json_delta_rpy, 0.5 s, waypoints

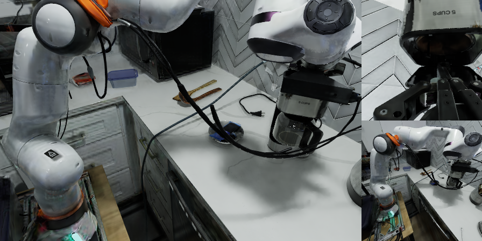R 733 -174 309, 69 39 -61, -51 86 -3, 0. Camera 112 -554 602, 37 73 -58, 88 -47 -2

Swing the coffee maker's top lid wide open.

{"arm": {"position": {"x": 64.5, "y": 64.3, "z": 73.5}, "rotation": {"roll": 9.7, "pitch": -12.9, "yaw": -4.9}}}
